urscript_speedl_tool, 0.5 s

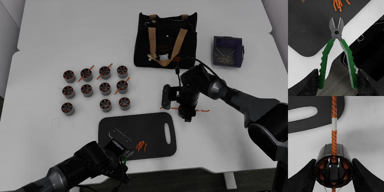R 138 824 344, 2 100 -5, 11 5 99, 46. L -103 769 136, 8 99 10, 77 0 -63, 49. Camera 897, -1 90 44, 100 1 0

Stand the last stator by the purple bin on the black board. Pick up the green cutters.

speedl(in_tool([0.083, -0.045, 0.009, -0.03, 0.01, -0.71]), a=5) # right
rq_move(254) # right
speedl(in_tool([0.000, 0.000, 0.000, 0.00, 0.00, 0.00]), a=5) # left
rq_move(138) # left
